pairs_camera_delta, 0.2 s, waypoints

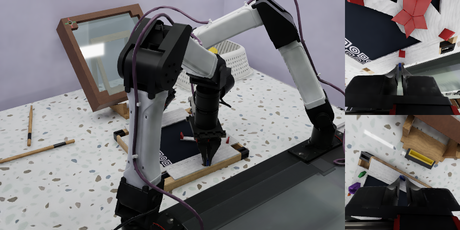R -52 -6 1198, -46 60 66, 46 -47 75, 18. L 88 114 1012, -1 82 57, 99 -7 13, 7. Camera 654, 0 -86 -51

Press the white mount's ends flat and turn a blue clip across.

R: position x=+9 y=+9 z=+5 rotation rx=-2.7 ry=+19.2 rz=+10.4 grip=-17 | L: position x=+1 y=+1 z=-1 rotation rx=+0.0 ry=-14.9 rz=-9.3 grip=-5
